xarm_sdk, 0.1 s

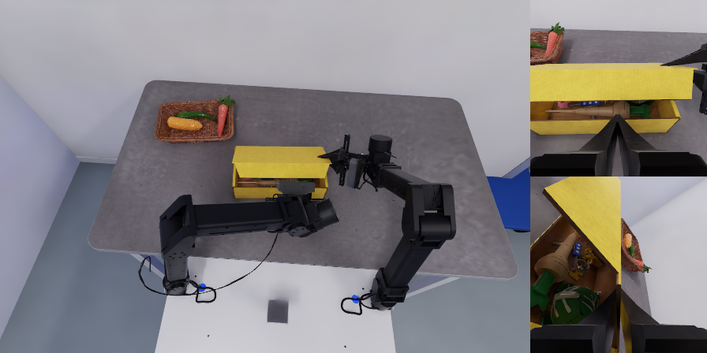R 400 -114 144, 25 94 -23, 58 4 81, 2. L 263 -27 181, 86 5 -52, 5 -100 0, 0. Camera -160 45 957, 50 2 -86, 7 -100 2
right.set_servo_cartesian([399.9, -113.6, 144.5, 105.7, -32.7, 156.8])
right.set_gripper_position(23)
left.set_servo_cartesian([263.1, -26.9, 180.9, -179.6, -59.0, 2.7])
left.set_gripper_position(0)

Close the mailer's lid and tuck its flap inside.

right.set_servo_cartesian([388.8, -112.8, 130.6, 100.9, -23.7, 159.4])
right.set_gripper_position(4)
left.set_servo_cartesian([282.2, -25.8, 160.4, -178.5, -59.2, 1.8])
